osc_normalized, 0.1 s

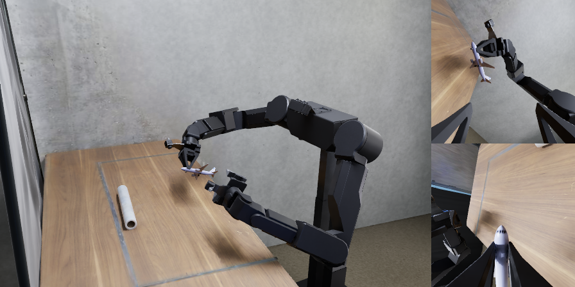R 527 -274 169, 43 73 -54, 11 -63 -77, 15. L 502 -27 209, -16 -98 11, -46 17 87, 76. Base. Camera 1169 1185 852, -44 -83 -34, -89 46 0

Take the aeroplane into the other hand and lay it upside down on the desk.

[0.009, 0.090, 0.040, 0.069, -0.055, 0.028, 1.00, -0.006, -0.028, 0.002, -0.006, -0.006, 0.000, -0.50, 0.000, 0.000, 0.000]
